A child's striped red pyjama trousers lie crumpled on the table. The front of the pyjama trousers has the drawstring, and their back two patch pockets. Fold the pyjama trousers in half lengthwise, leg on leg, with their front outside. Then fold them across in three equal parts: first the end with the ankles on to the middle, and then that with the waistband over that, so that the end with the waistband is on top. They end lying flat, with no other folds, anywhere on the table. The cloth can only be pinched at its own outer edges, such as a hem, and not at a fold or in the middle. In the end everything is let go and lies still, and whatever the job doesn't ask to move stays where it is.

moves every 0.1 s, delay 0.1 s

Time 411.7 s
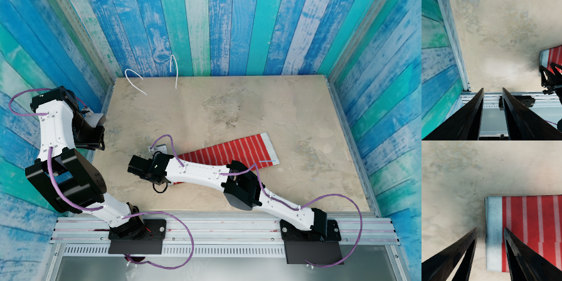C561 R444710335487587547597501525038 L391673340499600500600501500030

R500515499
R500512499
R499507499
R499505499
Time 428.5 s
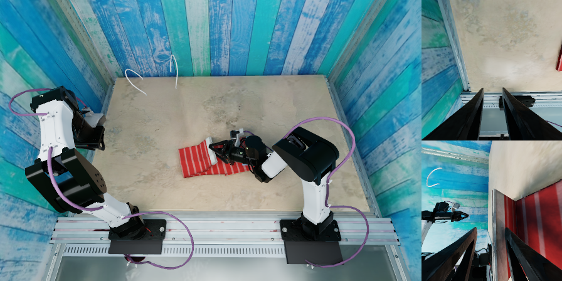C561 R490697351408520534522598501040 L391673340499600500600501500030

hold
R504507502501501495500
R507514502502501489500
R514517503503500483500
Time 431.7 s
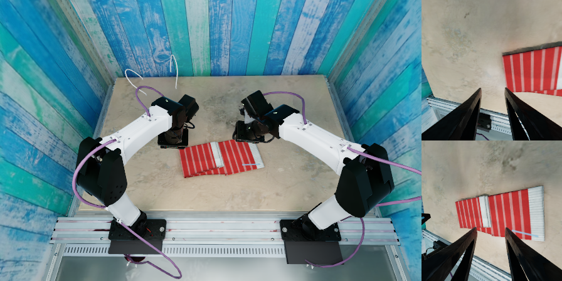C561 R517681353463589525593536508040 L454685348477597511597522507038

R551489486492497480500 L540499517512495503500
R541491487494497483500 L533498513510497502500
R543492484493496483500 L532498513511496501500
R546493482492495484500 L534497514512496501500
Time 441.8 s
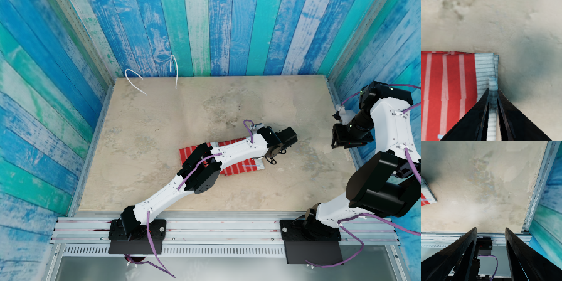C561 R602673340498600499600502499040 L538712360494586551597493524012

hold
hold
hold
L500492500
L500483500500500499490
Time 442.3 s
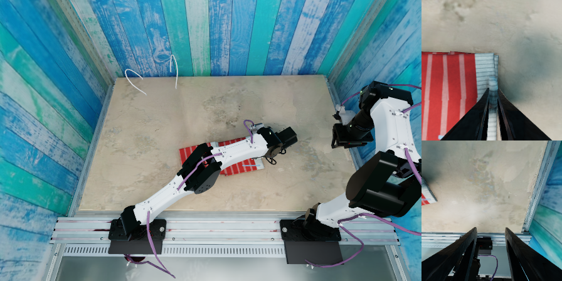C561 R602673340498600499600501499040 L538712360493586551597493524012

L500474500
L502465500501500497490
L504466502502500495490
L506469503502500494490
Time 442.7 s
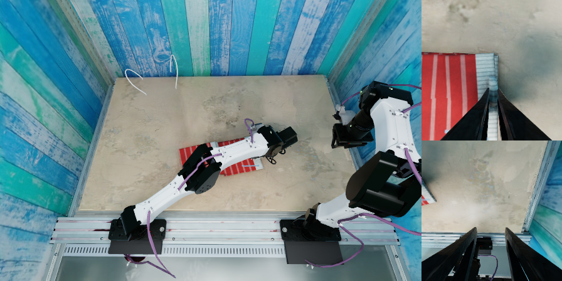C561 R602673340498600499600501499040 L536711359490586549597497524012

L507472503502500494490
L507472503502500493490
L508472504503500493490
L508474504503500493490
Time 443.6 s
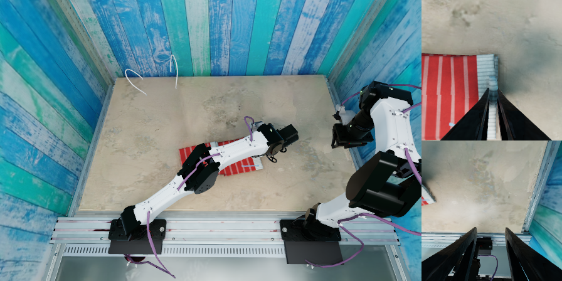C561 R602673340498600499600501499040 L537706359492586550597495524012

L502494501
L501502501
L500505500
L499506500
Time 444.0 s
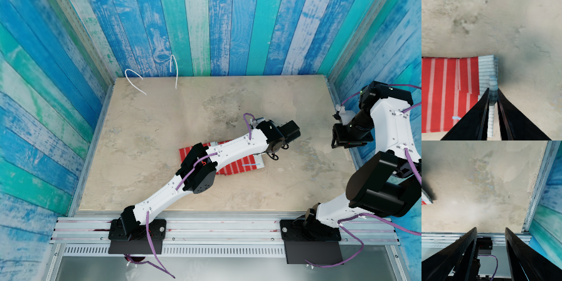C561 R602673340498600499600501499040 L538702360496586551597491524012

L499508499
L498508499
L499508499
L498508500
L499507499
L499507499
L509507499500501497490
L519507499501503494490
L528506498502504491490
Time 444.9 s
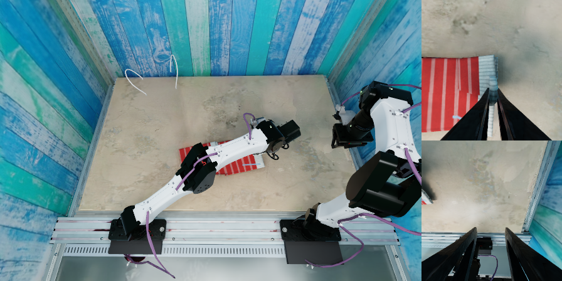C561 R602673340498600499600501499040 L539702360496586551597490523012

L533506498502505489490
L535506497502505489490
L534505497502505489490
L531502498502504489490
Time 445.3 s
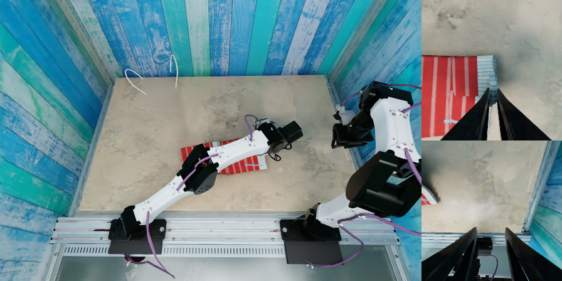C561 R602673340498600499600501499040 L544703360503586552597484520012

L528499499503503490490
L526499499503503490490
L525499499503503491490
L524500498502503492490
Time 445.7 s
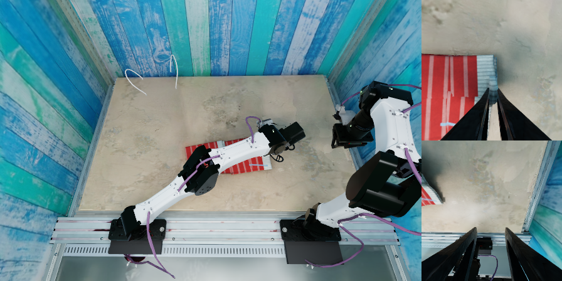C561 R602673340498600499600501499040 L549703360510585552596478518012

L523502498502503493490
L521502498502503493490
L518501498502502494490
L515499498502502494490
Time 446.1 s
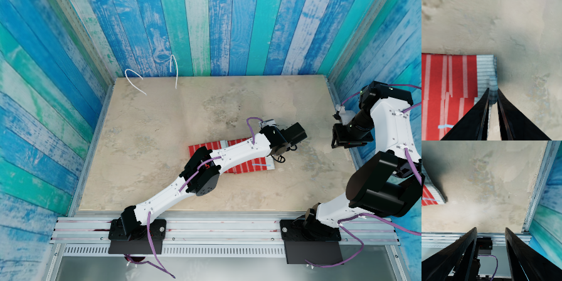C561 R602673340498600499600501499040 L552704359513584553595475517012

L513500498501502496490
L512500498501502496490
L512498498501501496490
L510499498501501496490
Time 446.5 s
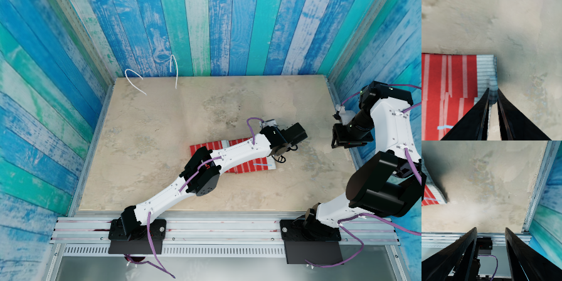C561 R602673340498600499600501499040 L553704359515584553595473516012

L508500499501501497490
L505500500
hold
L498503500
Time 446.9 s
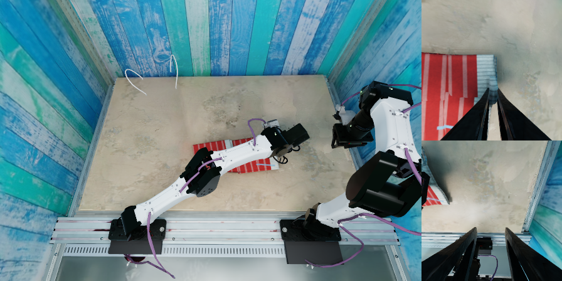C561 R602673340498600499600501499040 L556703359518582554594469514012

L498503500
L498503500
L498502500
L498501500
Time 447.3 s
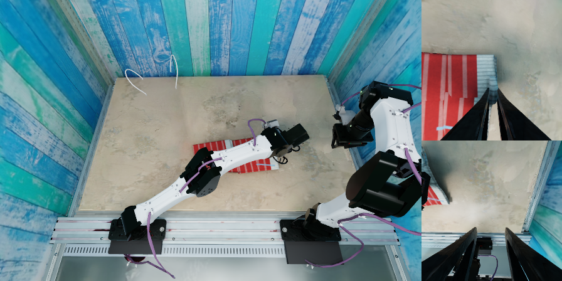C561 R602673340498600499600501499040 L556703359518582554594470514012

L498501500
hold
hold
hold
hold
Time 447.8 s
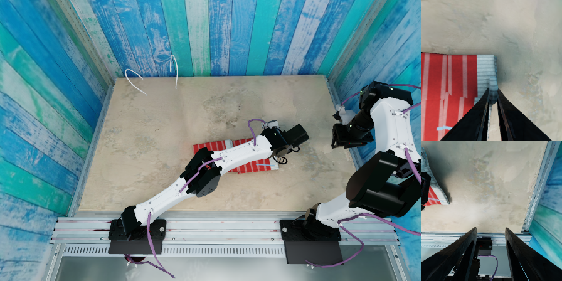C561 R602673340498600499600501499040 L555704359518583554594470514012

hold
L493486500501499496490
L487473499501499492490
L479450498502499486490
L482417503506498476490
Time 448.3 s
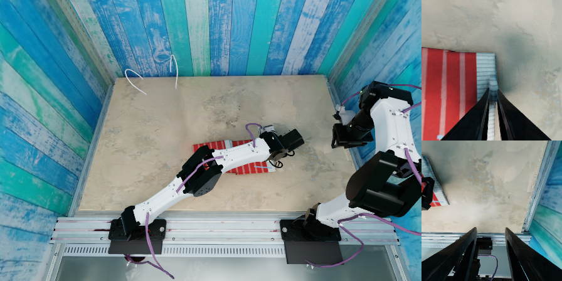C561 R602673340498600499600501499040 L550710356514585550596475515012

L493419508507498477490
L488423511507497476490
L481435508506498477490
L465443501504499479490
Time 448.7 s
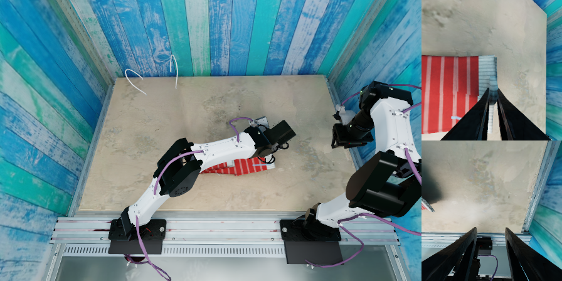C561 R602673340498600499600501499040 L544692355528579554590459514012

L464431502505499475490
L464424504507499472490
L463426502507499472490
L464438501506500475490
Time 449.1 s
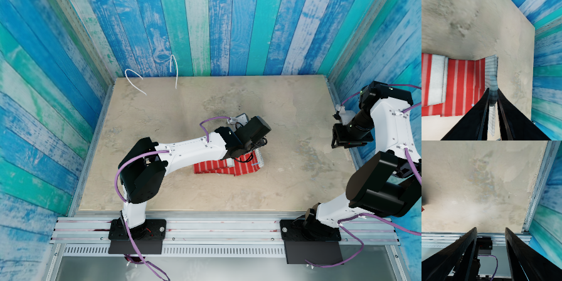C561 R602673340498600499600501499040 L528680353539574555582445515012

L467449500506500478490
L472457500505501481490
L470465499505501482490
L467469498506501481490
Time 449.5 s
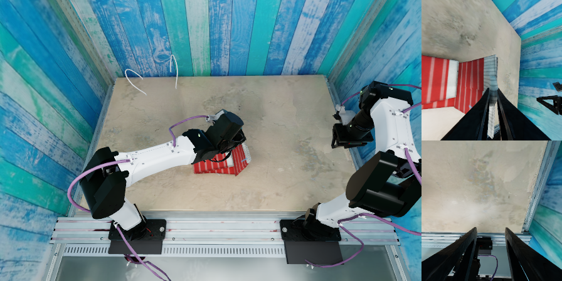C561 R602673340498600499600501499040 L515671351548566558572433515012

L467473498506501482490
L468474498507502481490
L469475499507502481490
L475476499507503483490
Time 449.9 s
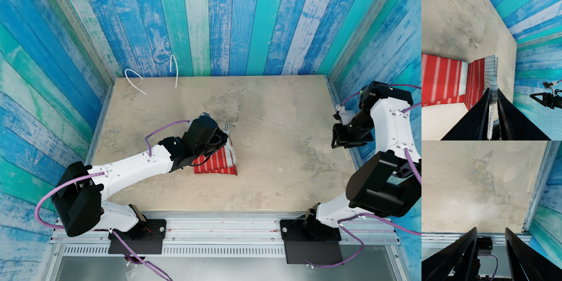C561 R602673340498600499600501499040 L501672350554560559564425516012

L476480499508503482490
L476485498509503482490
L481486498508503484490
L484489499509503484490
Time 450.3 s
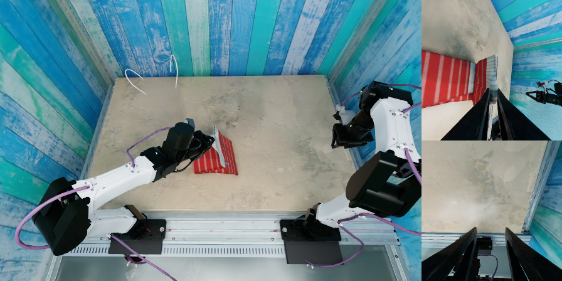C561 R602673340498600499600501499040 L489676348559554560556419517012

L486491500510504482490
L488491500509503484490
L490494501509503483490
L494493502511503482490
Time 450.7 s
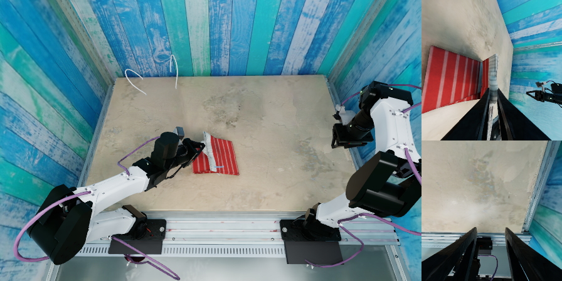C561 R602673340498600499600501499040 L482684346563549560549415517012

L495493503510502483490
L498497504509502484490
L502492505510502484490
L502493505510502484490
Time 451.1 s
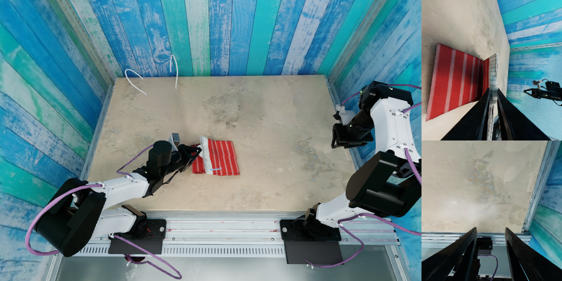C561 R602673340498600499600501499040 L478691346568542561541410515012

L502489505509502485490
L503481506509502487490
L504481505509502488490
L504485503507502489490
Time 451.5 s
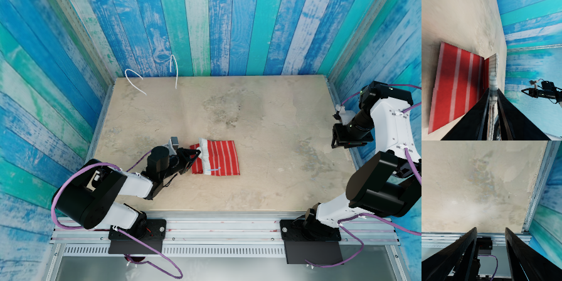C561 R602673340498600499600501499040 L478695346570534562535407512012

L502491502506501491490
L501490502505501491490
L502488503506501491490
L502490503505501491490
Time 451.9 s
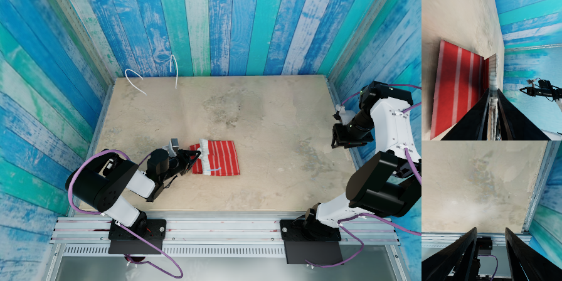C561 R602673340498600499600501499040 L478697346572531562531406511012

L501490503505501492490
L501487502505501493490
L501484502505501493490
L502484502504501494490
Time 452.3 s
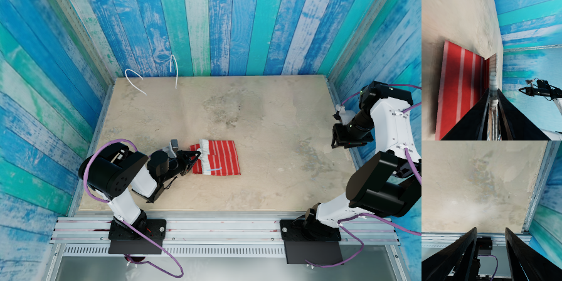C561 R602673340498600499600501499040 L478699346573528563528405510011

L502487502503501495490
L501489501502501496490
L501489501502501496490
L501490501502501496490
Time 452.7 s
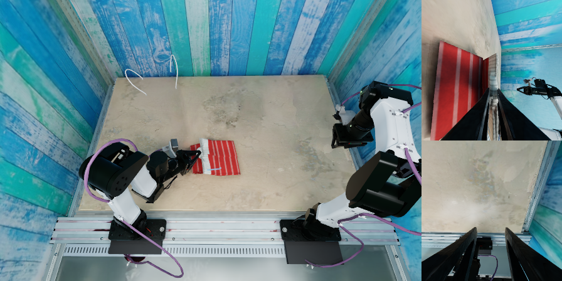C561 R602673340498600499600501499040 L478697346573526563526404508011

L501492501502501497490
L501494501
L500497501
L500498501
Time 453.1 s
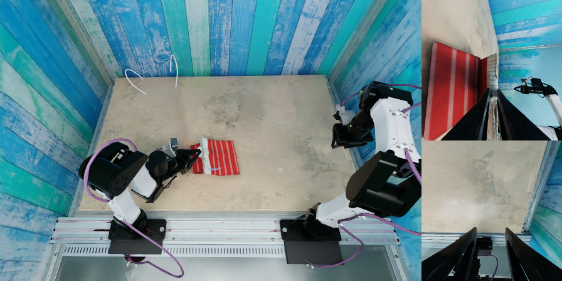C561 R602673340498600499600501499040 L478695347575523563524403507011

hold
hold
hold
hold
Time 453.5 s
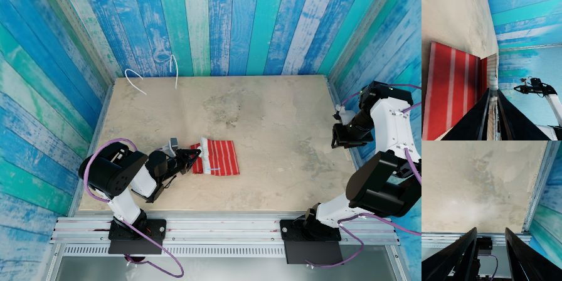C561 R602673340498600499600501499040 L478695347575522562524403507011

L500499501500500500530
L500499501500499500530
L500499501500500500522
hold
hold
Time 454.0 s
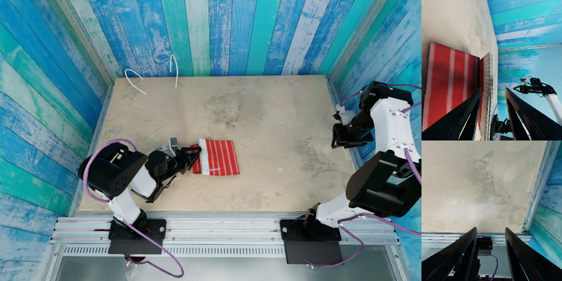C561 R602673340498600499600501499040 L478695347575522563523403506040

hold
L497509500499500506500
L493516499498500511500
L486519498498500518500
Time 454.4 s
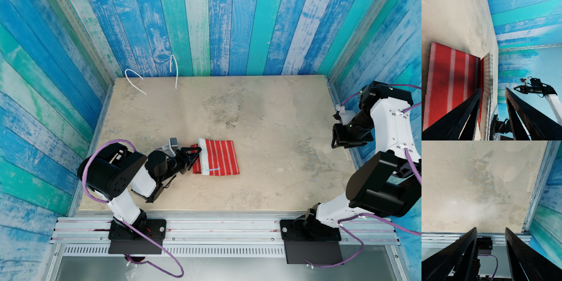C561 R602673340498600499600501499040 L478695347574523563525403507040

L480521497497500522500
L471519495496500523500
L465520493495500523500
L473510491493500525500
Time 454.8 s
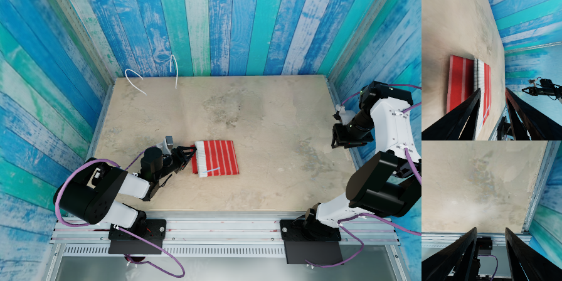C561 R602673340498600499600501499040 L471694347568532565538408506040

L486497489492501527500
L494487490490502529500
L492491489487501531500
L485504487481502533500
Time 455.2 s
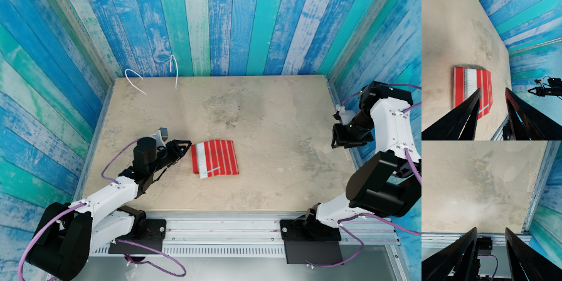C561 R602673340498600499600501499040 L468682348563541566553415502040

L480509484477504533500
L476506483478506531500
L474504483479508529500
L473510482480507525500
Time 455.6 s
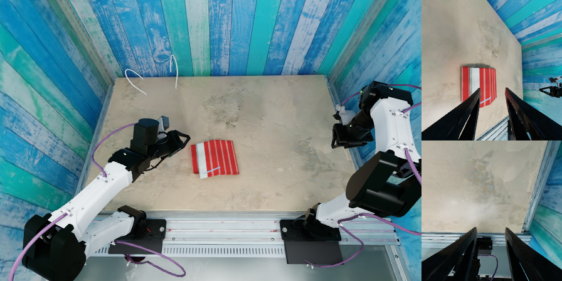C561 R602673340499600499600501499040 L466673348554562558571430508040

L473512482481506522500
L480516483485505517500
L487516486489503512500
L491516490492502509500
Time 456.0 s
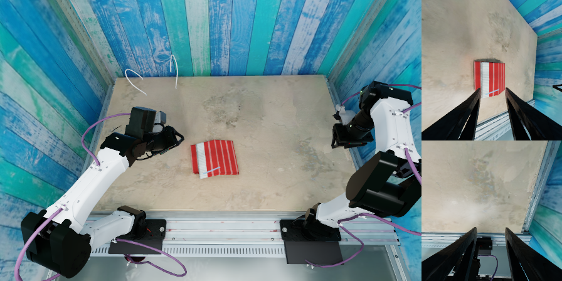C561 R602673340499600499600501499040 L461671346546575547581443512040

L493514494494501507500
L494511497496501507500
L494509499497500506500
L495507500498500505500
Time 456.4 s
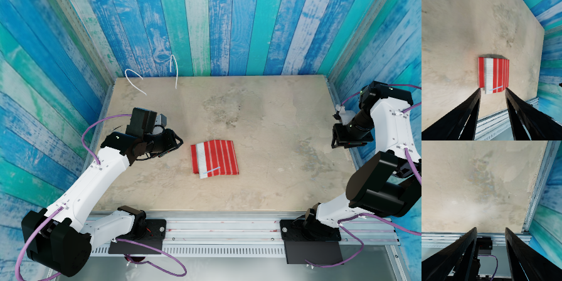C561 R602673340499600499600501499040 L460674344544579543583447514040

L497503500499500503500
hold
hold
hold
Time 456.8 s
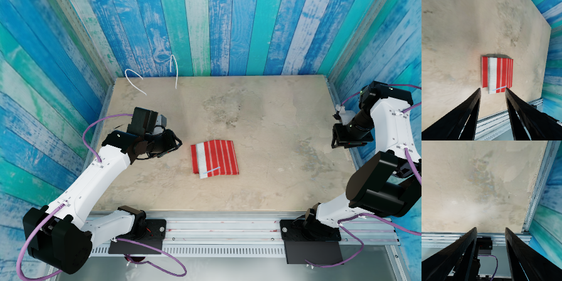C561 R602673340499600499600501499040 L459675343541581541585450514040

hold
hold
hold
hold
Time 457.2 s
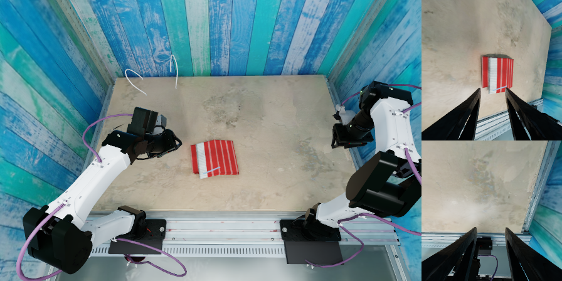C561 R602673340499600499600501499040 L459675343541581541585450515040

hold
hold
hold
hold
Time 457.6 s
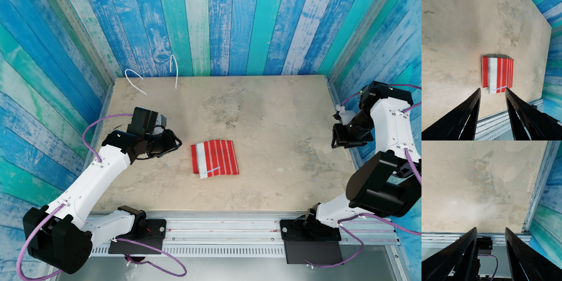C561 R602673340499600499600501499040 L459675343541581541585450515040

hold
hold
hold
hold
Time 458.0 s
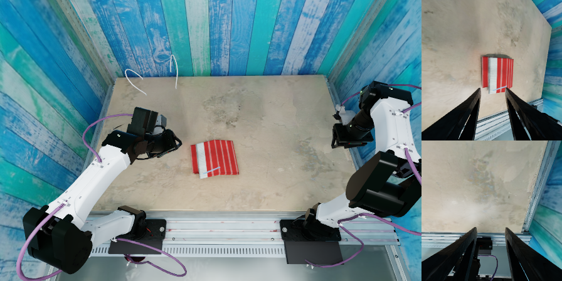C561 R602673340499600499600501499040 L459675343541581541585450515040

done
